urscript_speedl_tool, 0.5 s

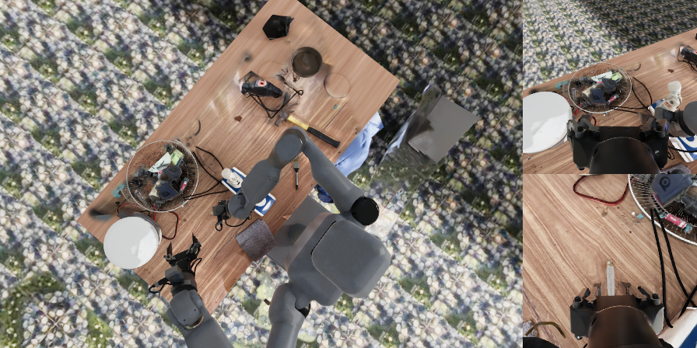R -211 1476 -32, -42 90 -9, -20 0 98, 36. L -293 1120 -125, -25 77 59, 92 0 40, 86. Camera 1487, 0 99 10, 100 0 0

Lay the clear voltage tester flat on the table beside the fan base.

speedl(in_tool([0.007, 0.000, -0.140, 0.00, 0.00, 0.00]), a=5) # right
rq_move(150) # right
speedl(in_tool([0.000, 0.000, 0.000, 0.00, 0.00, 0.00]), a=5) # left
rq_move(2) # left
